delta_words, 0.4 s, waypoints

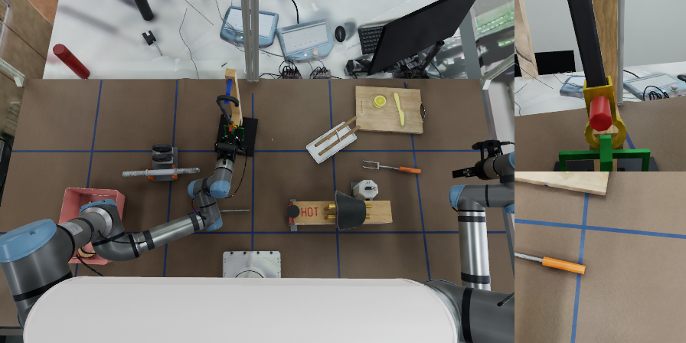R 820 1192 274, 6 99 10, 99 -7 8, 87. L -119 1325 490, 13 38 92, 99 3 -15, 25. Camera 1460, 0 97 23, 100 0 0

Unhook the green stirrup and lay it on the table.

L right 1 up 2 tipright 1 close 25
